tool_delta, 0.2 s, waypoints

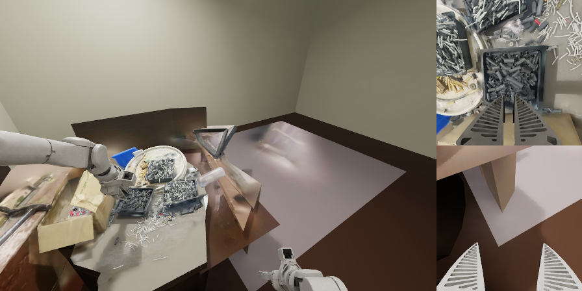R 242 850 391, -2 87 50, 100 2 0, 119. L -441 610 610, -9 92 38, -1 38 -92, 19. Base. Camera 698, 0 49 87, 100 0 0

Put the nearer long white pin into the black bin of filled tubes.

R500500500 L499495489500500500501 B500500500
